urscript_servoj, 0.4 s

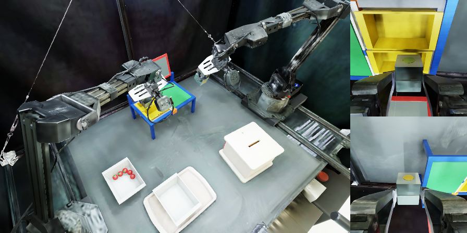R joints -26 -14 31 -23 61 -111, 210 -213 184, 41 4 -91, -8 100 0, 37. L joints 25 28 -14 22 69 102, 284 34 142, 38 2 -92, -8 100 -2, 37. Camera -246 265 681, 53 -38 -76, -59 -81 0
servoj([-0.4603, -0.2376, 0.5391, -0.3960, 1.0669, -1.9382]) # right
rq_move(107) # right
servoj([0.4309, 0.4801, -0.2388, 0.3882, 1.1979, 1.7864]) # left
rq_move(107) # left

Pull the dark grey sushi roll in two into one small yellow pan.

rq_move(255) # right
servoj([0.5304, 0.5486, -0.3445, 0.1541, 1.2898, 1.9582]) # left
rq_move(255) # left
